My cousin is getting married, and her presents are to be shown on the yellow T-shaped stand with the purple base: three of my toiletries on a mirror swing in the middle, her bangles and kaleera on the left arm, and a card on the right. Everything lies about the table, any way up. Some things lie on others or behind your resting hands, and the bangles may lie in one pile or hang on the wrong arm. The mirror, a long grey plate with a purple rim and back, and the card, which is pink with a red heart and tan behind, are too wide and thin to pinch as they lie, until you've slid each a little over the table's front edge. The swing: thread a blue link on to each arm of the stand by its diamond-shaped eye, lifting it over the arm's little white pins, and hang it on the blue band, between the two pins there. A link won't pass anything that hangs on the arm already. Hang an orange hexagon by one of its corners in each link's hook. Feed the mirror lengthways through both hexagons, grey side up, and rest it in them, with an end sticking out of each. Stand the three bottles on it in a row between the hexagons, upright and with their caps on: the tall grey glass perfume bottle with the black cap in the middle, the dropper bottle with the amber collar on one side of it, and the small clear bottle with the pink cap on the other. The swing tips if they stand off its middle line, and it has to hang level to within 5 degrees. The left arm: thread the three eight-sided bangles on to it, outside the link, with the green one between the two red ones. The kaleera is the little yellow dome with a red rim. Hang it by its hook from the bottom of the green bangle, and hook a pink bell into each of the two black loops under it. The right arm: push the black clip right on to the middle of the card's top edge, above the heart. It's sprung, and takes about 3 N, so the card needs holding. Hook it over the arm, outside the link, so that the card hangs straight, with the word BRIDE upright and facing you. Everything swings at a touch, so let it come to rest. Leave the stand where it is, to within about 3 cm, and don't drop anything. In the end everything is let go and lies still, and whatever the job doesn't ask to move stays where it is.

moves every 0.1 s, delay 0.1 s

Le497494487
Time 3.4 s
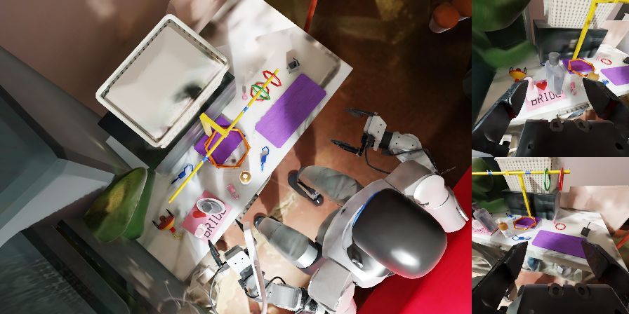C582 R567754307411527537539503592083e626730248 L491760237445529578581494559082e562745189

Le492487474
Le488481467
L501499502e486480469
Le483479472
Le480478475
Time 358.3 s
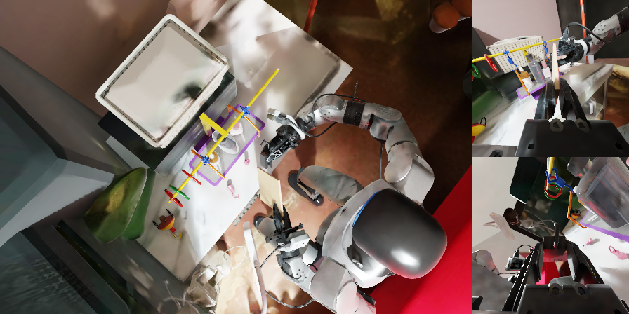C582 R518752283425499433465586537032e592732304 L526754255474489596592527528005e572741191

R499498498
R498498498
R498498498
R498497498
R498497498
R498497498
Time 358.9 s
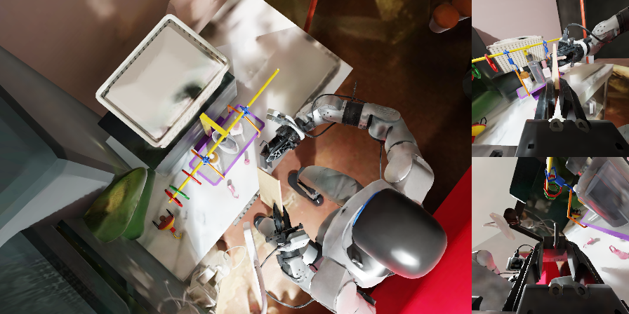C582 R518752283426499433466587536032e591732303 L526754255474489596592527528005e572741191

R498497498
R499497498
R498497498
R499497498
R499498499
R499498499
R499498499
R499498499
R499498499
R499498499
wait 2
R501499496
R502499492
R503499490
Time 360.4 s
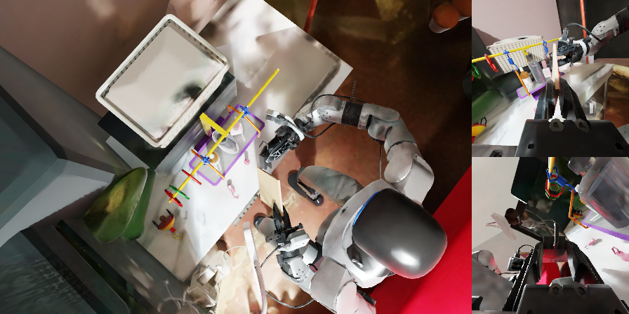C582 R517751282426498433465587535032e591733303 L526754255474489596592527528005e572741191

R503499490
R502500491
R501501492
R501502493
R501503493
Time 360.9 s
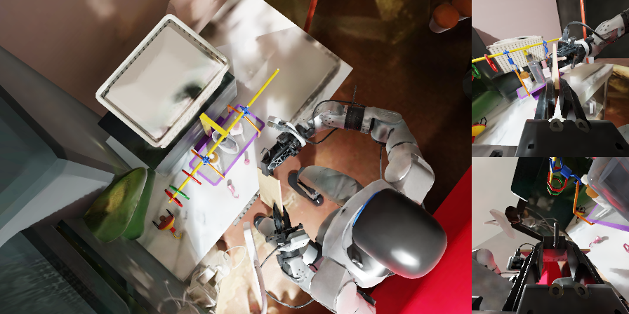C582 R518752278426497432465587535032e593734302 L526754255474489596592527528005e572741191

R502504492
R502504491
R502504490
R502505489
R503506488
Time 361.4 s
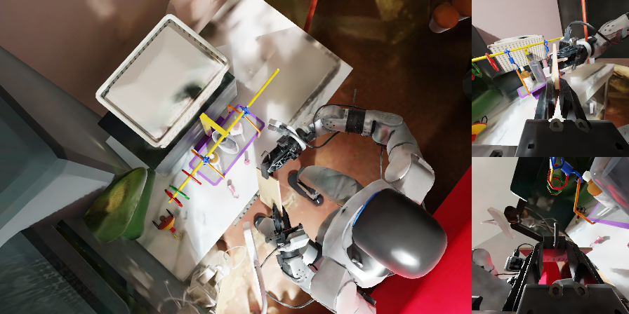C582 R518752276425497434465586536032e594735301 L526754255473490596592527529005e572741191

R504506486 L501499501
R504506486499497499490 L502499502
R504505488499497499490 L502498502
R503503493 L501498502
R503503493 L502498502
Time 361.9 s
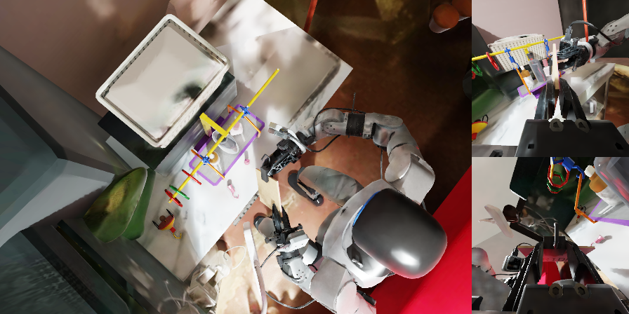C582 R518753274425497434464586537032e594736300 L526755255473490596592527529005e573741191

R503502496 L502498502
R502500498 L502498502
R502500499 L502498502
R502500499 L501499501
R502500499 L501499501
R501500498
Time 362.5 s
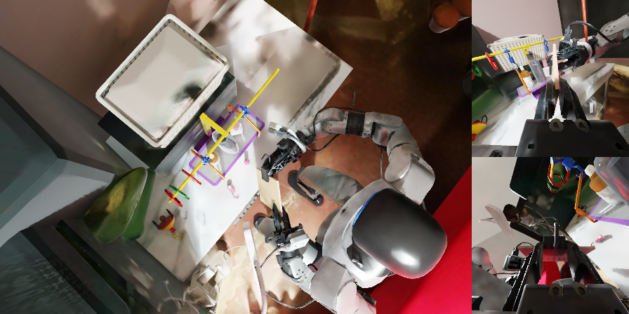C582 R519753275426497433464586536032e594736300 L526754255473490596592527529005e572741191

R501501498
R501501498
R501501498
R501501498
R501501498
R501501498
R501501498
R501501498
R501501498
R501501498
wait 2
L500500500500500500525
L500500500500500500525
L498501499499499499517
R499499503 L496502498
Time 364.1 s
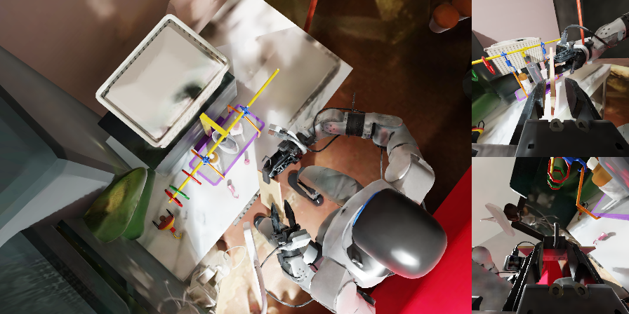C582 R519754273427497432465587534032e594736300 L527754256476489596592528526028e572741191

R499499503 L497502498
R499499503 L497502497
R499499502 L497502497
L498502498
R499500502 L498502498
L499503491
L501504483
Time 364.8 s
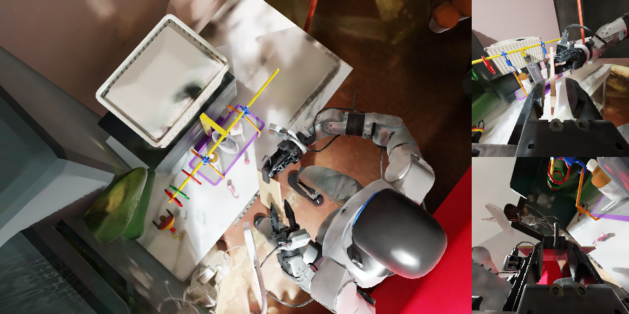C582 R519754273426497432464587535032e594736300 L527754256476489597592528526029e572741190

L503504478
L501503476
L500502476
L500503476
R505496509506504498490 L490500480496499500500
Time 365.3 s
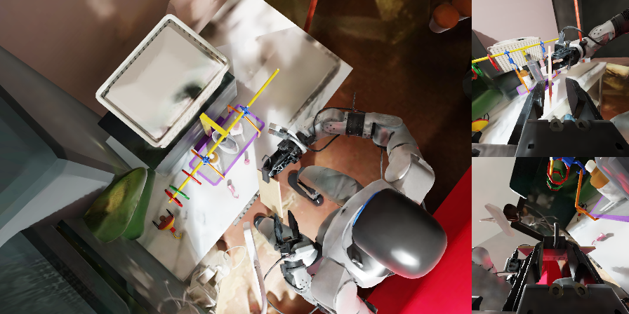C582 R519754274426497433464587535032e595735300 L530755248477489597593528525029e572738186

R511494518511509496490 L481497483492500501500
R514490522513512494490 L471493487488502502500
R513488520513512495490 L466491489486502502500
R513487522514513495490 L469492491487502502500
R514488524515513495490 L473493492490501502500
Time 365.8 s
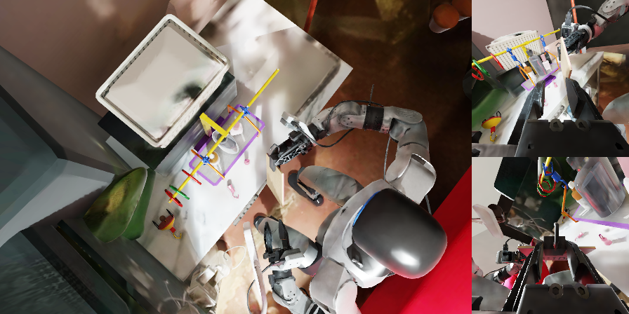C582 R524752283418515445478581555032e605730302 L522753243484503599593535514029e566735178

R512488527515513495490 L475496493490500502500
R511488529515513495490 L476497493489500503500
R511490531515513495490 L476499494488501504500
R511491533515513495490 L476499494487502505500
R509492535515512496490 L475501495486503506500
